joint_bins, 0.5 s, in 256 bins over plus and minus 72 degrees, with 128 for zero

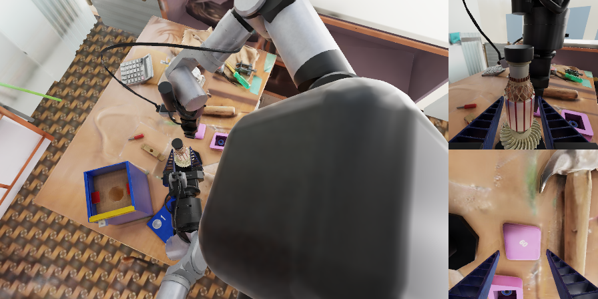R joints -68 -71 91 -98 -78 51 -49, 338 -311 34, 9 1 -100, 12 -99 0, 72. L joints -52 24 -96 -81 -96 38 -58, 330 -184 136, 42 -91 0, -91 -42 1, 54. Camera 131 17 889, 9 -31 -95, -96 -29 0

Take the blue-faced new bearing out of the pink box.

127 126 128 126 127 129 128 178 128 128 128 128 128 128 128 135
